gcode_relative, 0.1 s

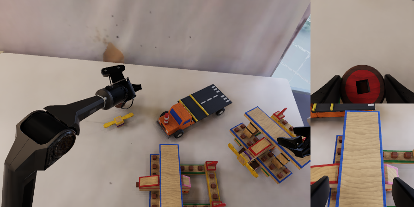R 357 -399 178, 51 47 -71, 61 -79 -8, 71. L 524 185 102, 59 33 -74, 44 -90 -5, 51. Camera 2 -36 733, 60 8 -79, 13 -99 0

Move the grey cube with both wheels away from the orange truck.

T1 G91 G1 X0.0 Y0.0 Z0.0 A0.0 B0.0 C0.0 S70.7
T2 G91 G1 X2.4 Y9.7 Z2.8 A0.0 B2.6 C-2.3 S10.5
